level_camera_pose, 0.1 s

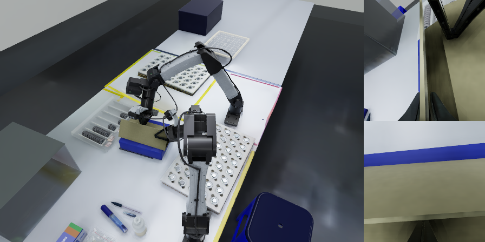R -181 790 709, -21 81 -54, -92 2 39, 0. L -105 774 645, -94 32 8, 28 62 74, 9. Camera 888, 0 73 69, 100 0 0
R455698427479581446408502539000 L474693411406532508528562574009

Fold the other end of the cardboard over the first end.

R459704429484585449409507540000 L474693410406533507527560575027
